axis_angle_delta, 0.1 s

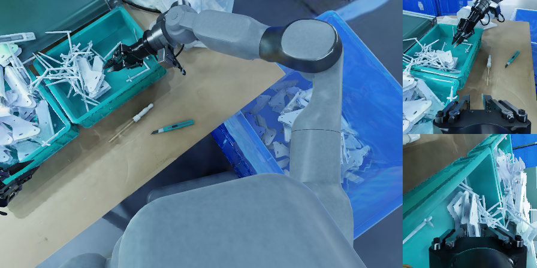R 569 168 72, 2 87 -50, 9 49 87, 19. L 290 361 181, 51 -57 -64, -75 -67 0, 22. Camera 109 -25 857, 23 -6 -97, -23 -97 0

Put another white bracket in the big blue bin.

right position: -0.1 1.9 -1.0; rotation: 0.44 -0.28 -0.85 0.7; gripper: 1.7
left position: 0.0 0.0 0.0; rotation: 0.96 0.18 -0.19 0.1; gripper: 2.2
